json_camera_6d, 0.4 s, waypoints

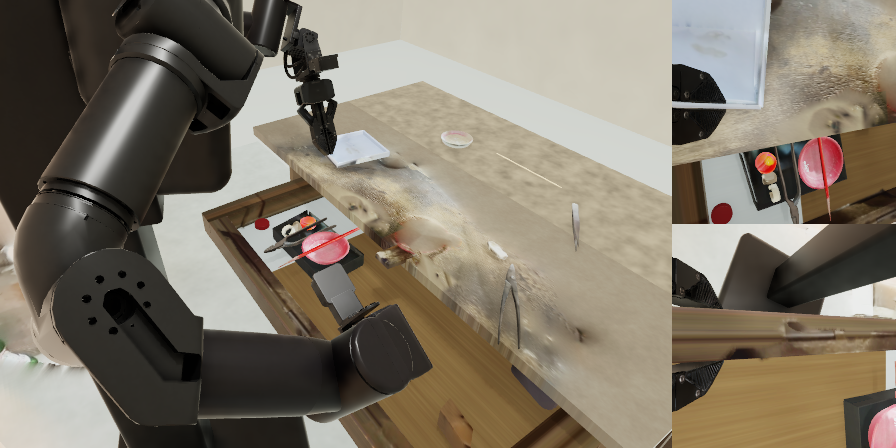R -7 249 793, -27 43 86, 84 -34 43, 48. L -21 -179 1150, 22 95 20, -90 28 -34, 5. Camera 603, 0 -79 -61
{"right": {"position": [-0.007, 0.249, 0.793], "rotation": [-0.475, -0.839, 0.265, 0.837, -0.338, 0.430], "gripper": 0.048}, "left": {"position": [-0.021, -0.179, 1.150], "rotation": [0.377, 0.110, -0.920, -0.900, 0.279, -0.336], "gripper": 0.005}}

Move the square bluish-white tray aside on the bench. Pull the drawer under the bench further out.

{"right": {"position": [-0.025, 0.256, 0.784], "rotation": [-0.481, -0.836, 0.263, 0.831, -0.339, 0.441], "gripper": 0.036}, "left": {"position": [-0.046, -0.196, 1.188], "rotation": [0.463, 0.089, -0.882, -0.853, 0.315, -0.416], "gripper": 0.000}}
